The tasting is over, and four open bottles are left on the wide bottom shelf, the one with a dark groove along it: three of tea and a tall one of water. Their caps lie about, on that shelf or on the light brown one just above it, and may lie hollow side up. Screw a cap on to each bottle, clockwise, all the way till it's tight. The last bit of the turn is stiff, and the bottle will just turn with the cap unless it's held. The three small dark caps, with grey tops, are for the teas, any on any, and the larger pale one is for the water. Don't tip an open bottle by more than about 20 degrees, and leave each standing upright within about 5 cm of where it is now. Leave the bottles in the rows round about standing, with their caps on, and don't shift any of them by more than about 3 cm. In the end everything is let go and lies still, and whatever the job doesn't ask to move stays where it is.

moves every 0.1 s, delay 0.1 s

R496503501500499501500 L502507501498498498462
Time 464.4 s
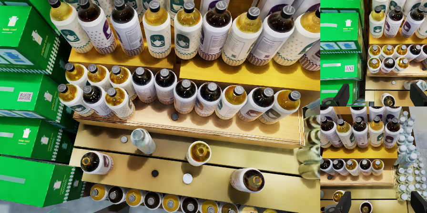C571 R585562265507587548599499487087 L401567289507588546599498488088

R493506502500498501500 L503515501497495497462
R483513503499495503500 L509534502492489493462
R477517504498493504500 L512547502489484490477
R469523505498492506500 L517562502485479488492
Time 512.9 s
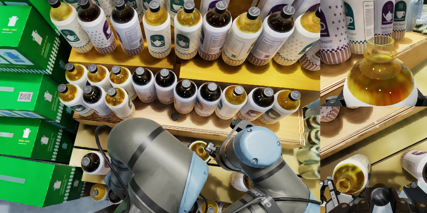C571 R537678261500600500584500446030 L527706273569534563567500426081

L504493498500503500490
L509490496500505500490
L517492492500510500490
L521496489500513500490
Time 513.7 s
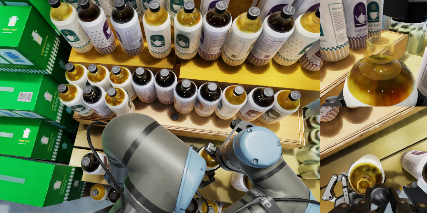C571 R537678261500600500584500446030 L539704265583535542545500411081

L512497492501509499490
L509497493501507499490
L505497497501504499490
L503497500
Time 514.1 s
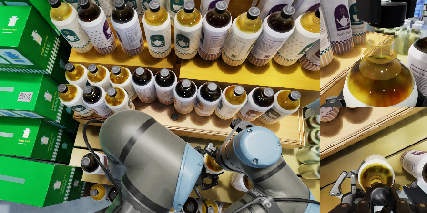C571 R537678261500600500584500446030 L542704263587534536538500408081

hold
L500498501
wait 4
R498505501
R497511502
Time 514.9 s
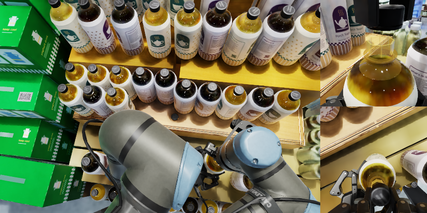C571 R537678262500600500584500446030 L542704263587534536538500408081

R498512501
R499510501
R500507500
R500507500
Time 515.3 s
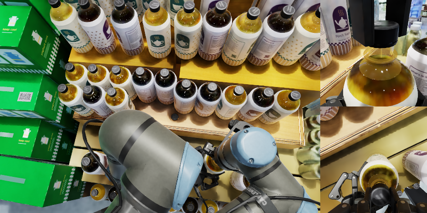C571 R537682262500600500584500446030 L542703263587534536538500408081

R500505500
R500504499
R500503499499519500490
R501502499499538500490 L501498500
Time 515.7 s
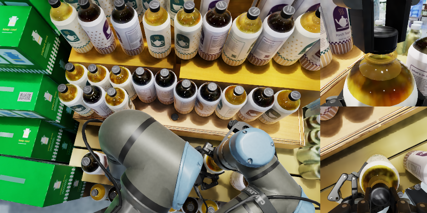C571 R536683262500600501582501442030 L542704263587535536538500408081

R501502499499520500490 L501498500
R501502499500489499490 L501498500
R501503498500476499490 L501498500
R501503499499486499490 L501498500
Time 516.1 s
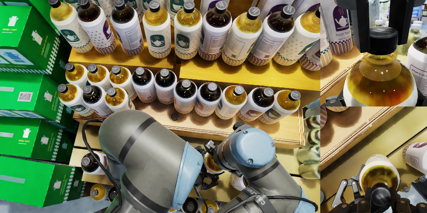C571 R536684262500600501578501437030 L542704263587535536538500408081

R501504499499497500490 L501498500
R501504499499501500490 L501497500
R501504499500515500490 L501497499
R502503498499526499490 L501497499
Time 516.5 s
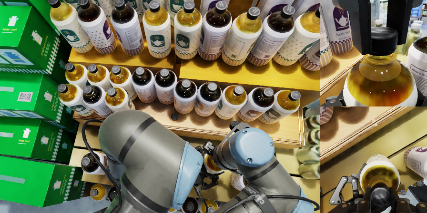C571 R536684262499600501577501436030 L542704264587535536538500408081

R502503498499536499490 L501497500
R502502498499539499490 L501497500
R501502500500542500490 L501496500
R501502499500543500490 L501498500
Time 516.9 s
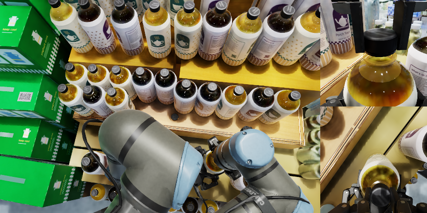C571 R536684262500600500537500407030 L542704263587535536538500408081

R501501499499543500490
R501501499499543499490
R501501500499527499490
R500501500500511499490
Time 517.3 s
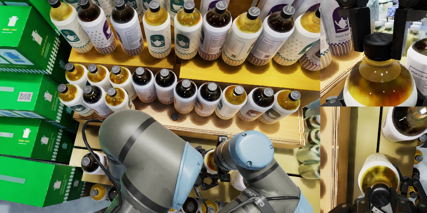C571 R536685262500600500486500401030 L542703263587534536538500408081

hold
hold
hold
hold
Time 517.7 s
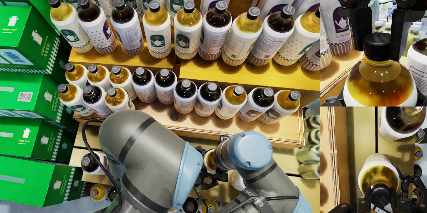C571 R536685262500600500487500401030 L542703263587534536538500408081

R500501499500507500490
R500502500500514500490
R500501500500527500490
R501501500500535500490
R501500499500544500490
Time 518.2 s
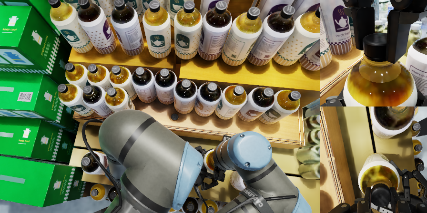C571 R536685262500600500453500412030 L542704263587535536538500408081

R501500499500547500490
R501500499500550500490
R501500499500551500490
R500500500500552500490
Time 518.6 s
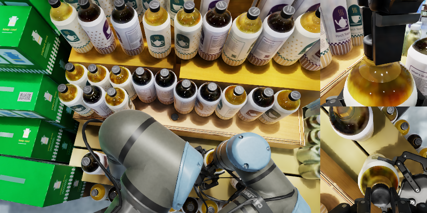C571 R537685262500600500414500450031 L542704263587534536538500408081

R500500500499552500490
R501500500499553500490
R501500500500554500490
R501499500501535500490
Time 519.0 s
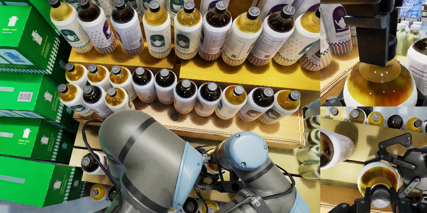C571 R537685262500600499401500515031 L542704263587534536538500408081

R501499501501515500490
hold
hold
hold
R501499501500500500519
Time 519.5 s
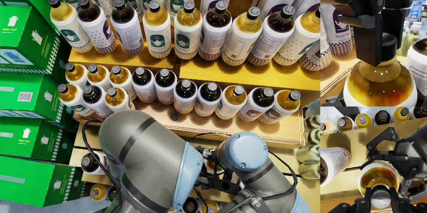C571 R537685262500600500404500528030 L542703263587534536538500408081

R500499501500500500519
R500497501500500500519
R499495501500500500514
R499490501
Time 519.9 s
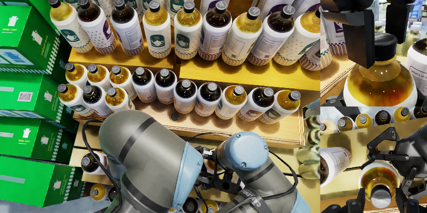C571 R537684262500600500404500528049 L542703263587534536538500408081

R499486501
R500484501 L496500503500497500490
R500484500 L492501507499494501490
R500490500 L478501516500484501490
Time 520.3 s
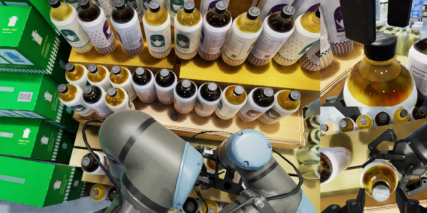C571 R537680262500600500404500528049 L541704265585535539541500409081

R499494501 L468501522500478501490
R499498501 L464501523501476499490
R499498501 L467503518500480499490
R499498501 L481505509500488499490
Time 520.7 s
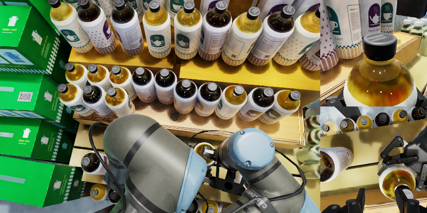C571 R537678262500600500404500528049 L528705273571535562566500425081

R499499502 L492506503500495500490
R498499502501500501500 L501503499500500500514
R498499503 L500499500500501500506
R496500504502501501500 L499485498500500500506
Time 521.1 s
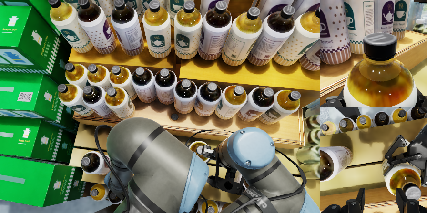C571 R536678263499600501404499528049 L527706273569535563567500426082

R495501507503501502500 L497472497500500500505
R491503512505502503500 L486464488
R489504516505501503500 L476467479
R478510530506502503500 L469473472505509509500
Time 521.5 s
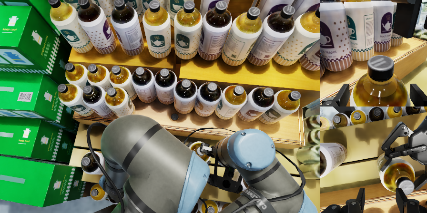C571 R534678267496600506405495529049 L522695269569535563568500426087

R468514542507502503500 L469477470510519519500
R459521552505504501500 L477487476518531527500
R457524553503505499500 L486493481522536527500
R455527554500508496500 L495500488527539523500
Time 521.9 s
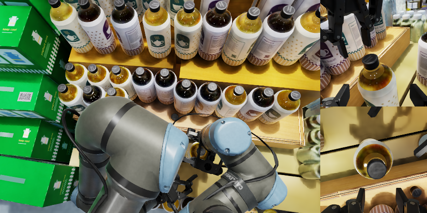C571 R520685284495599513406491533049 L514690260576545547536531412087

R454528552500509494500 L497501489529539519500
R457525547500509493500 L499503491528536513500
R462523541501508493500 L500503492526532509500
R474516529501506495500 L501502494519522505500
